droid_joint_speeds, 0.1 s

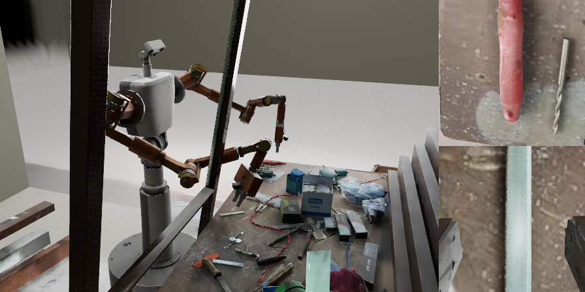R joints 153 -104 -75 -51 -23 133 149, 486 -219 62, -35 -27 -90, -61 79 0, 37. L joints 36 64 -53 -85 -62 108 -62, 531 392 101, -5 -1 -100, 19 -98 0, 59. Camera 934 -1678 875, -32 88 -34, 94 34 0

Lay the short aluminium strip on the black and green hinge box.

[0.00, 0.00, 0.00, 0.00, 0.00, 0.00, 0.00, 0.57, -0.01, -0.01, 0.03, 0.00, -0.03, -0.01, -0.01, 0.28]
